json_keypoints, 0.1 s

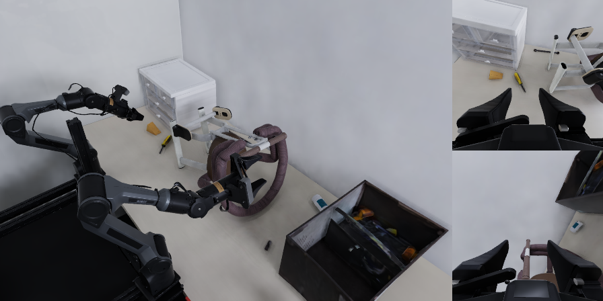R 332 -336 323, 100 -5 5, 3 -28 -96, 73. L 236 307 232, 76 5 -65, 14 -99 8, 51. Camera -182 -852 953, 48 63 -61, 79 -61 0
{"right": {"points": [212.5, -330.9, 317.6, 330.6, -323.4, 368.3, 333.8, -349.4, 278.6]}, "left": {"points": [144.3, 300.8, 309.6, 240.6, 272.2, 235.0, 230.8, 342.5, 229.3]}}

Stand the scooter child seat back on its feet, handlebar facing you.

{"right": {"points": [212.5, -330.8, 317.6, 330.6, -323.2, 368.5, 333.8, -349.4, 278.4]}, "left": {"points": [125.9, 305.1, 305.8, 227.7, 280.8, 237.0, 215.2, 351.1, 231.0]}}
